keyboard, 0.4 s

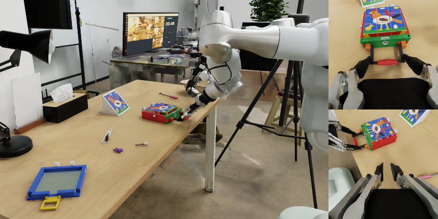R 126 386 1397, -51 79 -35, -57 -1 82, 24. L 87 467 1199, -58 73 37, 53 -1 85, 87. Camera 484, 0 33 94, 100 0 0

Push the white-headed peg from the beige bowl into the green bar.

R> d8 r9 w44 i4 e2 l5 L> x10
